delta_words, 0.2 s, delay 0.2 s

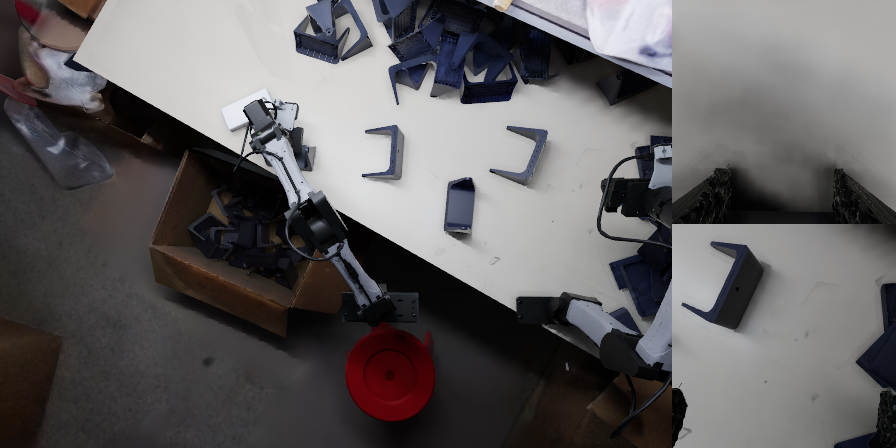R 482 889 143, -2 88 47, 100 2 1, 94. L -267 1180 345, 4 95 30, 99 0 -15, 51. Camera 1939, -11 99 8, 99 11 0

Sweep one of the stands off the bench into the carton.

R right 0 L left 10 near 6 ccw 1
